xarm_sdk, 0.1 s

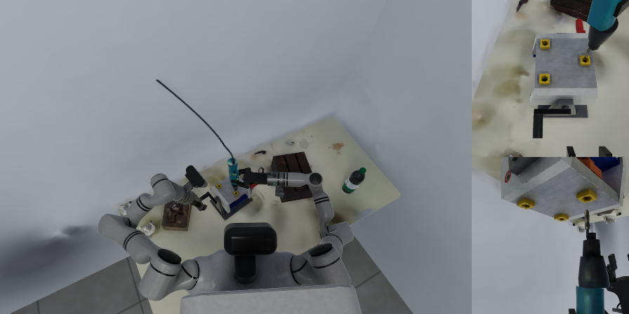R 393 10 296, 18 97 -19, -98 18 -3, 30. L 315 156 220, 21 -30 -93, -81 -58 0, 34. Camera -146 48 1287, 54 -4 -84, -4 -100 2
right.set_servo_cartesian([393.2, 10.1, 296.4, -172.3, 79.0, -92.5])
right.set_gripper_position(397)
left.set_servo_cartesian([315.3, 156.5, 220.4, 179.9, -21.5, -54.3])
left.set_gripper_position(446)

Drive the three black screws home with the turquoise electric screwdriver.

right.set_servo_cartesian([391.9, 4.1, 299.1, -171.8, 79.4, -92.1])
right.set_gripper_position(0)
left.set_servo_cartesian([315.1, 156.4, 220.5, 179.9, -21.5, -54.4])
left.set_gripper_position(451)
